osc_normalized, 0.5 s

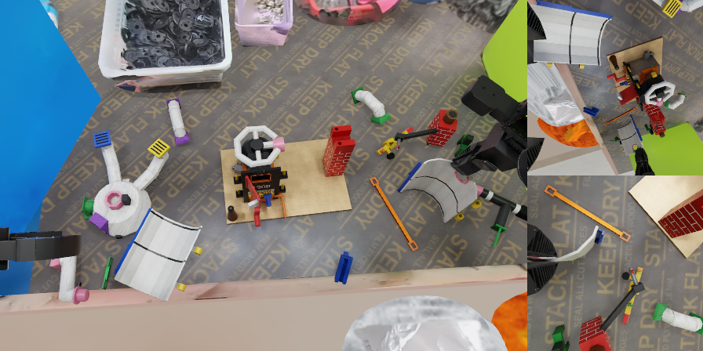R 502 -393 164, 15 21 -97, 81 -59 0, 5. L 308 277 290, 25 -75 -61, -27 -66 70, 94. Camera 146 3 873, 42 0 -91, 0 -100 0

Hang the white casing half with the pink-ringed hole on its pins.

[0.000, 0.016, 0.168, 0.005, -0.005, 0.000, 1.00, 0.000, 0.000, 0.000, 0.000, 0.000, 0.000, -1.00]
